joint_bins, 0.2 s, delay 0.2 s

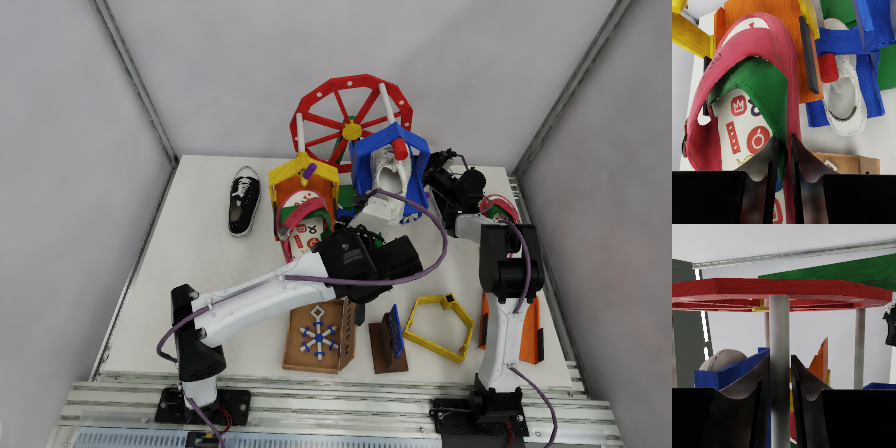R joints 3 131 84 64 -47 115, 553 -129 244, 61 77 20, -4 29 -96, 14. L joints -68 106 114 -82 -64 -43, 266 39 299, 88 22 -42, 3 -91 -42, 7. Camera -127 33 931, 57 0 -82, 3 -100 3

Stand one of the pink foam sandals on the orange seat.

128 128 128 128 128 128 0 139 130 127 147 132 147 0
